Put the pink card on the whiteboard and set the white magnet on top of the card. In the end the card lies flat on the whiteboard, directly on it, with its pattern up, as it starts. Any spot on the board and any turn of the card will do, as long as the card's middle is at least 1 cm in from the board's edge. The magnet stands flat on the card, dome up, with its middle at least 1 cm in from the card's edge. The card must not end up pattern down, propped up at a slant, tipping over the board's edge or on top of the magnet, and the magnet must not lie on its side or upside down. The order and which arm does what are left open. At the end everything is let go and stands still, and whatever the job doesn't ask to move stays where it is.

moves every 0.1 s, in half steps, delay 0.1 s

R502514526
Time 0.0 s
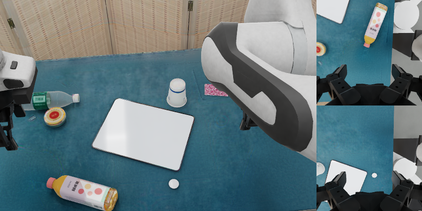C550 R544647362500600501508501400085e552563243 L418649350501600497510497401085e428563234

R504530552500504500500
R506532555
R509546571496504500500
R512552581494506500500
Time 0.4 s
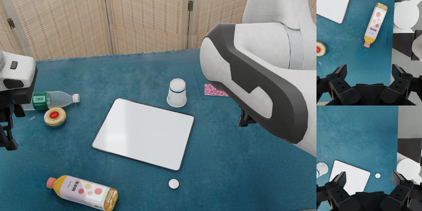C550 R543649367500600504507504400085e552562247 L418649350501600497510497401085e428563234

R515556593494506500500
R514546577494506500500
R516548581494506500500
R516548585496506500500
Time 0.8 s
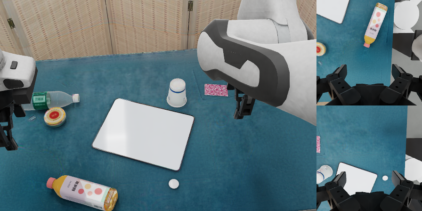C550 R544655377500600503506503400085e551557260 L418649350501600497510497401085e428563234

R517552594498506500500
R516544575496506500500
R516548577496506498494
R516550583496506498494
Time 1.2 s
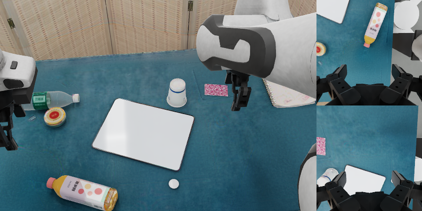C550 R545662388499600502504502400084e550555276 L418649350501600497510497401085e428563234

R515554593498506498500
R514546577
R516550579496504498500
R518552584496506498500
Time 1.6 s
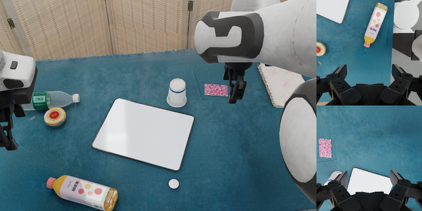C550 R546666397499600502502502400079e549555287 L418649350501600497510497401085e428563234

R519556594498506498500
R516548577
R516552579498506500494
R516554583498506500494
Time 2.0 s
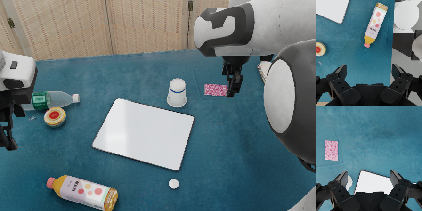C550 R547672407500600501501501400079e549557299 L418649350501600497510497401085e428563234

R517556594498506500495
R514548577
R514552581
R512554585500506500500
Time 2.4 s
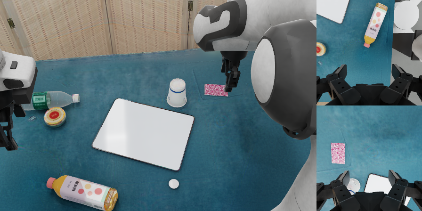C550 R548678417500600500499500400073e549561311 L418649350501600497510497401085e428563234

R513558593500506500500
R510548577500506500500
R512556579498506500495
R512560581498506500495
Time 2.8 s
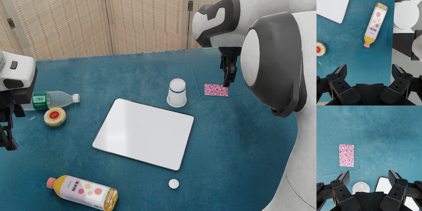C550 R549684428500600501498501400073e549566321 L418649350501600497510497401085e428563234

R513566587500506500500
R511558573500506500500
R511568569498506502500
R509576567498506502500
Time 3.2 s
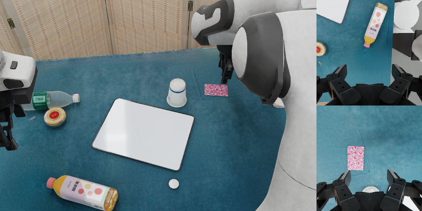C550 R550691437501600500497500400068e549573331 L418649350501600497510497401085e428563234

R509582567500508502500
R508570555500506502500
R507570545500506502500
R504564532500506502500
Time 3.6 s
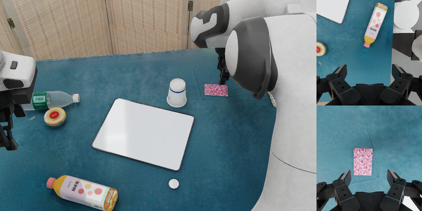C550 R551700444501600499495499400068e549581339 L418649350501600497510497401085e428563234

R504558526502506502500
R502554522502506502500
R503546518502506502500
R503540516502506502500
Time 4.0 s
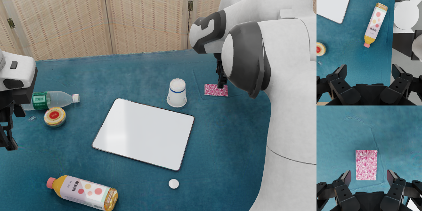C550 R551707446501600499494499400068e549585343 L418649350501600497510497401085e428563234

R503536514
R503532514
R503532512
R503532512
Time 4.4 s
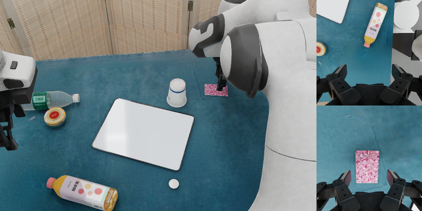C550 R551711447501600499493499400068e549587345 L418649350501600497510497401085e428563234

R503530510
R503526510
R503520510
R503516512
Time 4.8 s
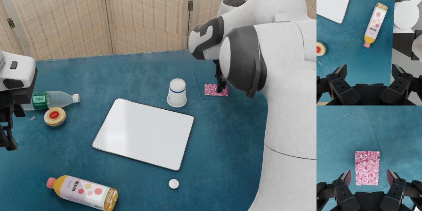C550 R551713447501600499493499400068e549588346 L418649350501600497510497401085e428563234

R503514512
R503514510
R503514508
R502510506
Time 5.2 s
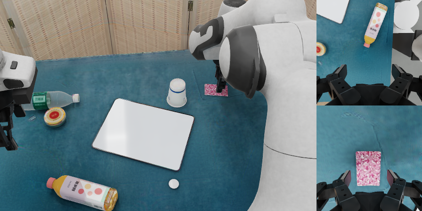C550 R551714447501600500492500400068e549589346 L418649350501600497510497401085e428563234

R500506504
hold
hold
R498496498
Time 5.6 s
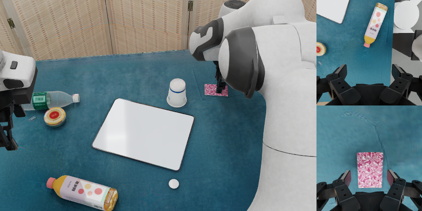C550 R552715448500600500491500400068e549591347 L418649350501600497510497401085e428563234

R498496498
R498498496
R498498496
R498498496
R498498496
R498498496
R498498496
R498506496
R496514496
R496520494
R494526494
R494530496
R494530496
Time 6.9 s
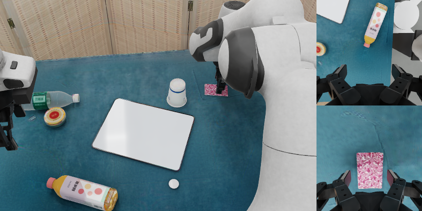C550 R552716448500600500491500400068e549591348 L418649350501600497510497401085e428563234

R494526498
R494524498
R494518500
R494512500
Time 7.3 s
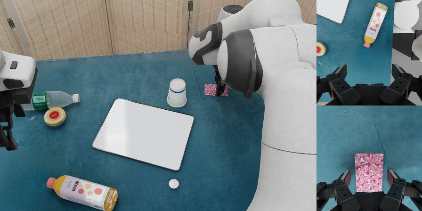C550 R552719448500600500491500400068e549592348 L418649350501600497510497401085e428563234

R494510500
R496508500
R496508500
R496508500
R496508500
R496506500
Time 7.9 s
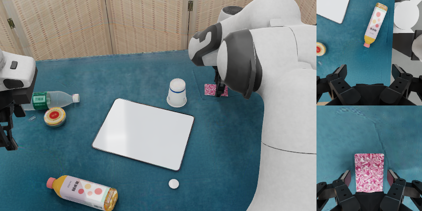C550 R551720448500600500492500400068e549593349 L418649350501600497510497401085e428563234

R498504500
hold
hold
hold
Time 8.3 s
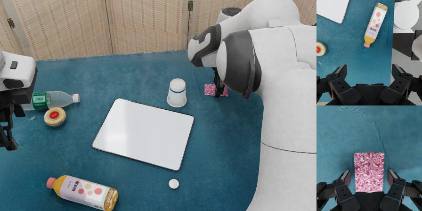C550 R551721448500600500492500400068e549593349 L418649350501600497510497401085e428563234

hold
R500498500500502500460
R500498500500502500460
R500498500500502500460
R500498500500502500460
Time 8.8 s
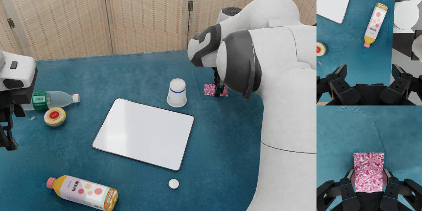C550 R551721448500600500491500400051e549593349 L418649350501600497510497401085e428563234

R500500498498500500460
R500500498498500500460
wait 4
R500494498
R500488498
R500470500
R500452500
R500432500
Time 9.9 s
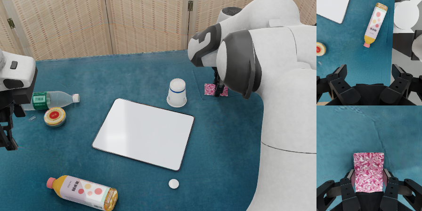C550 R551720448500600500491500400051e549593349 L418649350501600497510497401085e428563234

R500416500
R502432498
R502452496
R502476494
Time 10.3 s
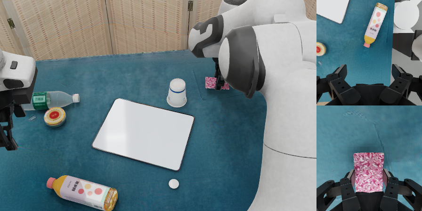C550 R551712449500600500491500400051e549589346 L418649350501600497510497401085e428563234

R503490492
R503494490
R503494492
R502494494
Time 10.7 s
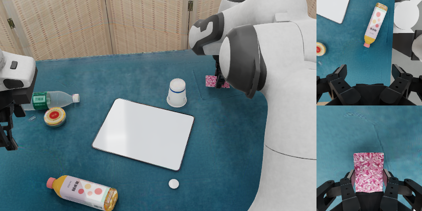C550 R551710448500600499491499400051e549588346 L418649350501600497510497401085e428563234

R502492494
R502492496
R502494496
R502498496
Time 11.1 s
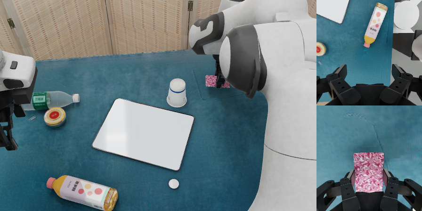C550 R551710448500600499491499400051e549588345 L418649350501600497510497401085e428563234

R502500496
R502502498
hold
hold
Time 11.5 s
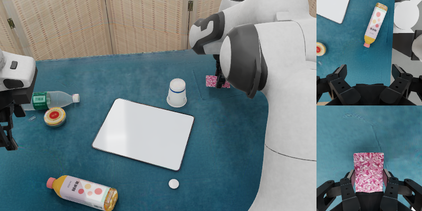C550 R551709447500600499491499400051e549587345 L418649350501600497510497401085e428563234

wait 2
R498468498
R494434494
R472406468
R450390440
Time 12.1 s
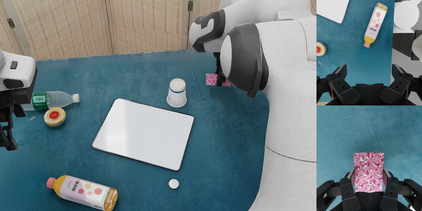C550 R550705448500600499491499400046e549585343 L418649350501600497510497401085e428563234

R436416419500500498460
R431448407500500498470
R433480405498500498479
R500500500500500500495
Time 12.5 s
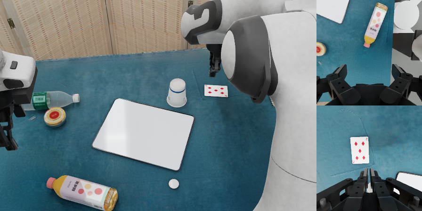C550 R541693438499600499491499400003e546576334 L418649350501600497510497401085e428563234

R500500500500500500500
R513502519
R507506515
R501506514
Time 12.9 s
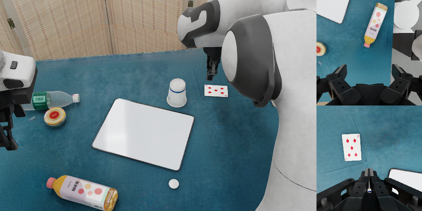C550 R539691435499600498490498401001e545573331 L418649350501600497510497401085e428563234

R501506514
R508516523500498500527 L525510512494488494500
R516528529502498500527 L552520524489476489500
R516530531502496500525 L556522526487474489500
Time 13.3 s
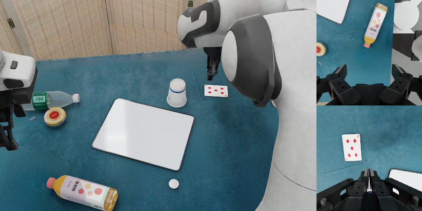C550 R540692435499600498489498401010e546573331 L419649350502600496512496401085e428563235

R517536535502496500540 L570530535485474489493
R517538537502496500529 L581534544483472487493
R517538539502496500526 L590538551483470485494
R513532535502496500514 L575532544487476489500
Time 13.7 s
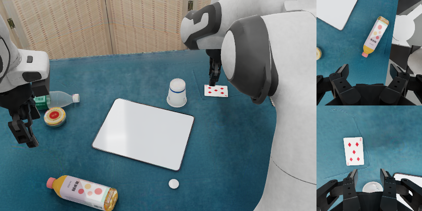C550 R542696437499600498490498401049e546576334 L428653353509599492524490403078e428560242

R515532537504496500513 L575532546487476489500
R515534537504494500511 L579532546485474487500
R519536540504494500511 L589534549485470487500
R515532535 L573528542487476489500
